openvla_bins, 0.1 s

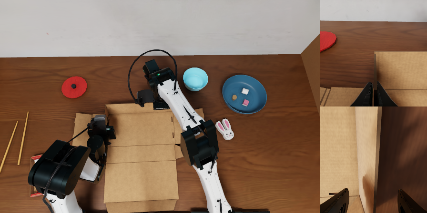R 4 -16 917, 0 30 96, -6 -95 30, 49. L -234 48 891, -4 -79 61, 100 -3 2, 3. Camera 896, 1 -41 -91

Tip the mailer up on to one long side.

128 128 128 128 128 128 139 128 128 128 128 128 128 0
